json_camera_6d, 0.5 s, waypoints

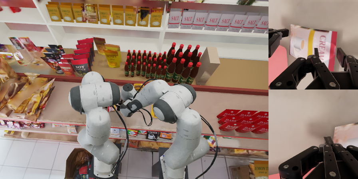R -71 151 1330, -9 49 87, -98 -18 0, 1. L -216 138 1318, 55 37 75, -83 34 44, 40. Camera 1250, 1 -50 -87
{"right": {"position": [-0.071, 0.151, 1.330], "rotation": [-0.151, 0.856, -0.494, -0.984, -0.177, -0.005], "gripper": 0.001}, "left": {"position": [-0.216, 0.138, 1.318], "rotation": [0.093, 0.865, -0.493, -0.833, 0.339, 0.438], "gripper": 0.040}}

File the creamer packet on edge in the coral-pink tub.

{"right": {"position": [-0.086, 0.152, 1.335], "rotation": [-0.151, 0.857, -0.493, -0.984, -0.176, -0.005], "gripper": 0.001}, "left": {"position": [-0.211, 0.139, 1.322], "rotation": [0.094, 0.866, -0.491, -0.830, 0.341, 0.441], "gripper": 0.040}}
